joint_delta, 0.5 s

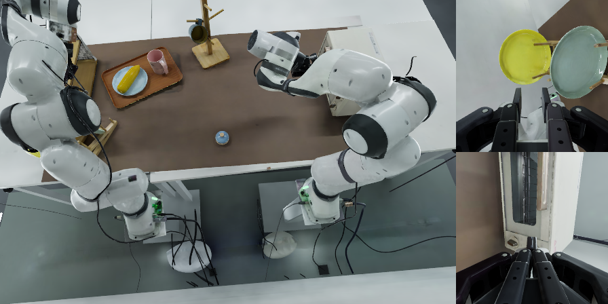R joints -3 -9 30 -127 -43 89 38, 431 -393 230, 1 -82 -57, 1 -57 82, 1. L joints 6 4 -6 -95 30 58 -50, 378 601 320, -68 34 -64, 56 -32 -77, 26. Camera -229 14 1065, 37 -2 -93, -8 -100 -2

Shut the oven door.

R500500500501500500500542 L500500500500500502500501
